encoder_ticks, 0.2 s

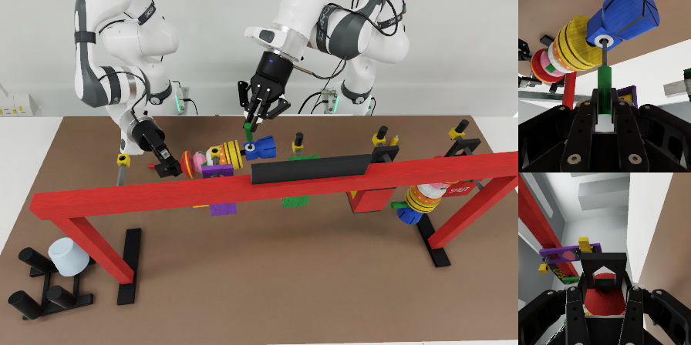R joints 5 -10 1 -153 143 118 -62, 557 -231 226, 80 60 4, -3 12 -99, 46. L joints -37 -6 -7 -119 10 159 -15, 525 -36 338, 58 -40 -70, 56 83 -1, 15. Camera 1047 -42 876, -58 3 -81, 3 100 2
2101,1936,2054,309,3679,3391,1347,46,1625,1980,1965,689,2159,3852,1873,15

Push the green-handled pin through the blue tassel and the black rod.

2100,1938,2052,310,3679,3392,1347,7,1617,1993,1970,745,2121,3759,1905,0
